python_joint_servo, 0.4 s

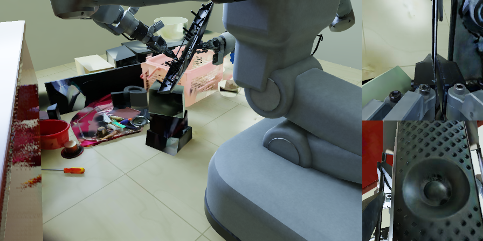R joints -57 35 -11 109 -116 2 42, 336 11 439, 18 98 1, -89 16 43, 86. L joints -18 -44 68 -85 -55 26 72, 379 39 404, -42 -66 -63, -89 15 44, 3. Camera -424 737 780, 63 -57 -53, -67 -74 0
right.servo_j([-0.995, 0.604, -0.185, 1.909, -2.019, 0.032, 0.726])
right.gripper.move(0.086)
left.servo_j([-0.320, -0.768, 1.190, -1.489, -0.962, 0.449, 1.259])
left.gripper.move(0.003)

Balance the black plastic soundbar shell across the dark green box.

right.servo_j([-0.993, 0.611, -0.189, 1.912, -2.023, 0.035, 0.718])
right.gripper.move(0.035)
left.gripper.move(0.000)
